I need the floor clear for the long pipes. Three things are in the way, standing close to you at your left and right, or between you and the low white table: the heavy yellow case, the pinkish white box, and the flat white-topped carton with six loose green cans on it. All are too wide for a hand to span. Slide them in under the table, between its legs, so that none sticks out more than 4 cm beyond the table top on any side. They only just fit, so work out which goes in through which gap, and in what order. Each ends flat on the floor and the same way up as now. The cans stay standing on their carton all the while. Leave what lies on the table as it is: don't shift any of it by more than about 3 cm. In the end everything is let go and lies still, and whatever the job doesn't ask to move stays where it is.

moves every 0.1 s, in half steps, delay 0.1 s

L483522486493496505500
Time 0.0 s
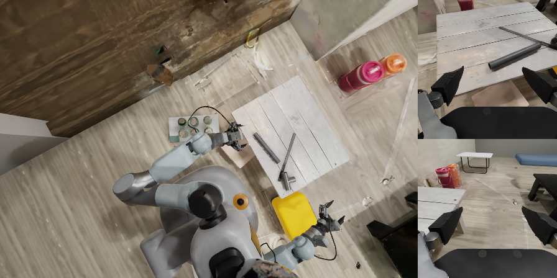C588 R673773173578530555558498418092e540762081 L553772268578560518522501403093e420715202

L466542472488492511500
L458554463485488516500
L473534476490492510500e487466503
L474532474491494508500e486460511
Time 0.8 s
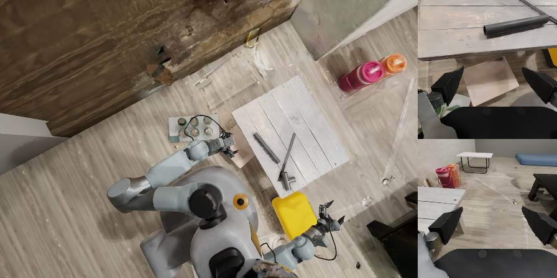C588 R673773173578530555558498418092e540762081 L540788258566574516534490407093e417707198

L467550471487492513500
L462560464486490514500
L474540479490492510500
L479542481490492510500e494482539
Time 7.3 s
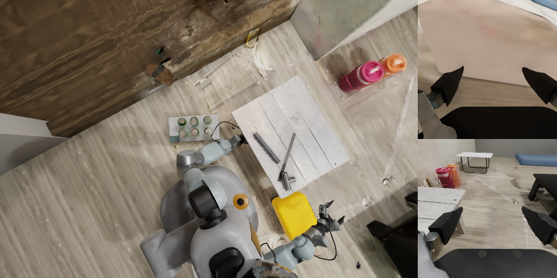C588 R673773173578530555558498418092e540762081 L590862278583544534547476415093e473761228

L520500511
L526498513
L522498510
L518498507500500497500e518508494
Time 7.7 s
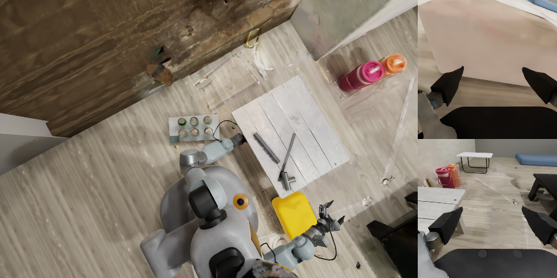C588 R673773173578530555558498418092e540762081 L593862281584542535547477415093e476762229

L515498504e516506493
L515498507
L517498508
L517496508
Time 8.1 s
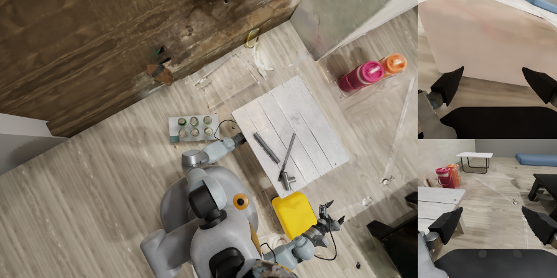C588 R673773173578530555558498418092e540762081 L596862282584542535547476415093e479763228

L512496504
L507498501
L504498501
L503498500
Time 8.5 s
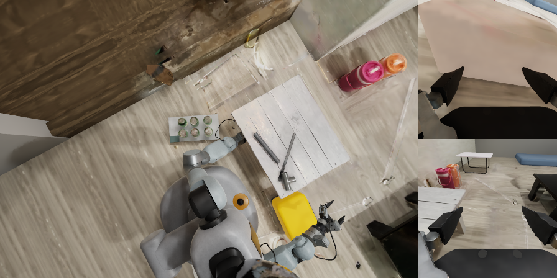C588 R673773173578530555558498418092e540762081 L597862282584542535547476415093e479763228

L503498500
L503498500
L503498500
L503498500
L503498500
L503498500
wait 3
R478512482498502506500 L476498486499500502500
R455524466496504512500 L447496473498502506500
R444528458494504513500e462470449 L425502465494502511500
R466514472497502507500e487474449 L451500478497502507500
R465516474497500507500 L458492476497502507500
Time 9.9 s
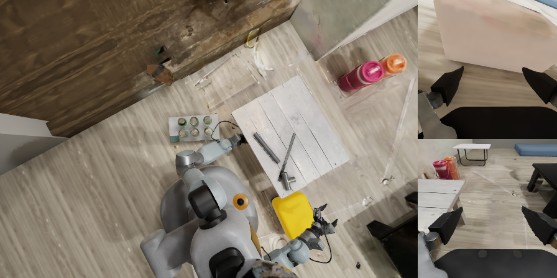C588 R666777167577537552556500417092e534759076 L588862278583545533547476415093e470760228

R451522468497502510500 L443492472494502511500
R443530456494504513500 L425494465493502512500
R465516474495504509500e486472460 L454494478497500507500
R466514472497504507500e492470455 L458488479495500509500
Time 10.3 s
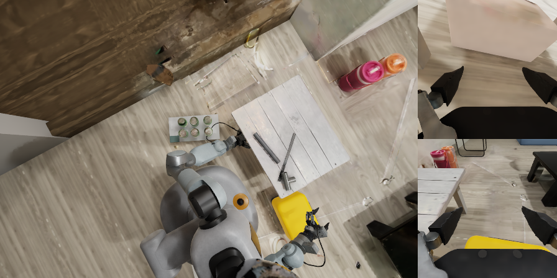C588 R657782160575544549554502416092e528754069 L578860272580552530547476415093e459755228

R453522469495500509500 L445484473492502514500
R441532458494502513500 L430480469490502515500e433456494
R464516471495502509500 L458484479495500509500e458472489
R466516472497504510500e484470472 L459478480495500509500
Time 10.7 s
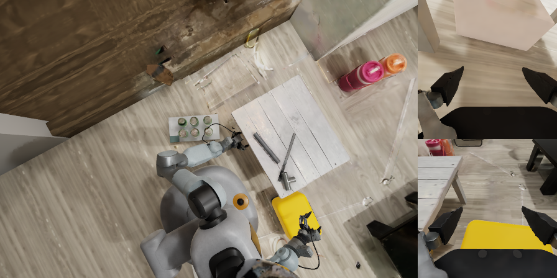C588 R649786154572551547553503415092e523747062 L568857268576559527548476416093e449748228

R456520465497504510500e480460464 L445472479494500513500
R443528459494502513500 L433468474493502515500
R463518473495502509500 L462478477495502509500
R467518474497502507500 L463472483495500509500
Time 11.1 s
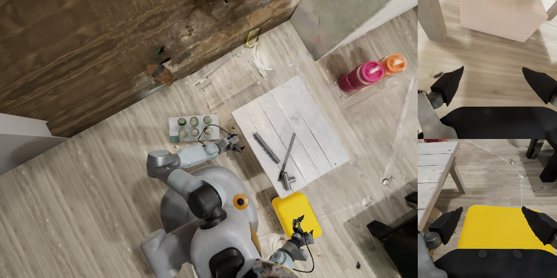C588 R640791148569558544551504414092e519741056 L559852264571566524550477416093e440740228

R458528466497504510500e483460471 L451462478496500512500
R447536457494504513500e482452465 L441454478494500513500
R465522474495502509500 L465470482497500507500e470462496
R470528476497502507500 L466468485497502507500e471462495
